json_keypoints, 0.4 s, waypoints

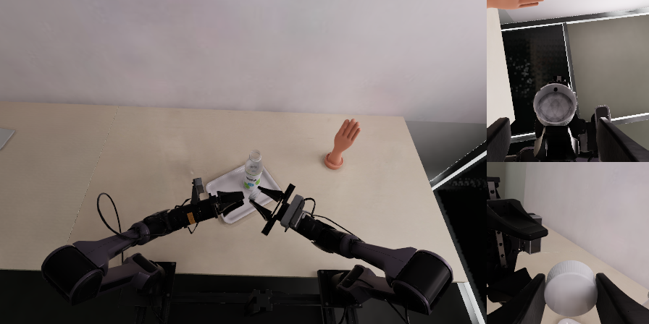R 202 -14 261, 48 88 6, 86 -48 16, 39. L 192 40 255, 36 -93 6, -17 0 99, 69. Camera -113 28 951, 53 1 -85, 6 -100 3
{"right": {"points": [144.7, -119.2, 253.0, 176.3, 0.3, 255.9, 227.2, -28.1, 265.5]}, "left": {"points": [148.8, 152.2, 248.6, 184.1, 40.1, 299.3, 198.9, 40.5, 211.2]}}

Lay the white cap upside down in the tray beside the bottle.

{"right": {"points": [143.8, -118.5, 252.7, 180.1, -1.7, 256.8, 221.6, -24.7, 264.6]}, "left": {"points": [166.3, 121.1, 251.3, 202.0, 8.8, 300.8, 216.7, 9.8, 213.7]}}
